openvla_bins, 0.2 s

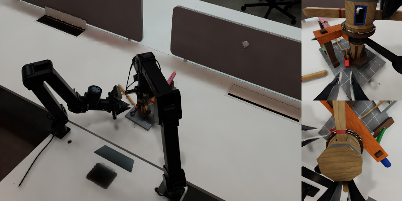R -25 6 1308, -1 67 74, 98 -13 13, 10. L -113 29 1396, 91 7 41, 24 72 -66, 18. Camera 1125, 0 -67 -74

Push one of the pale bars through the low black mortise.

128 128 128 128 128 128 15 128 128 128 128 128 128 54
